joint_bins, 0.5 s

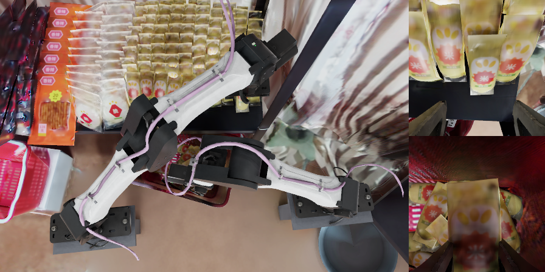R joints 73 154 70 -3 27 92, 175 2 -211, 44 -10 -89, -32 -94 -6, 34. L joints -57 145 139 -76 -10 -55, 307 -111 89, 22 -3 -98, -3 -100 2, 57. Camera -25 25 840, 27 -3 -96, -10 -100 0

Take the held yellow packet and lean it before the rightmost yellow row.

147 90 104 98 158 140 90 130 118 103 120 154 139 166
